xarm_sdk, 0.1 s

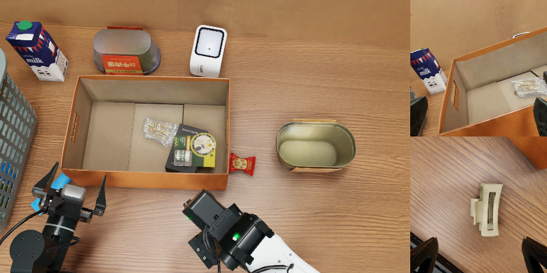R 147 -66 106, 13 15 -98, 69 -73 -2, 79. L 242 230 189, 99 -13 -10, -15 -95 -28, 94. Camera 64 -44 923, 36 2 -93, 6 -100 0
right.set_servo_cartesian([147.1, -65.9, 106.2, -178.9, -11.4, 43.2])
right.set_gripper_position(714)
left.set_servo_cartesian([242.2, 229.7, 188.9, -109.7, -72.5, -78.4])
left.set_gripper_position(850)

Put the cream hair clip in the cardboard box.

right.set_servo_cartesian([144.6, -75.5, 100.2, -179.9, -13.1, 41.4])
right.set_gripper_position(724)
left.set_servo_cartesian([242.2, 229.7, 189.0, -109.5, -72.5, -78.7])
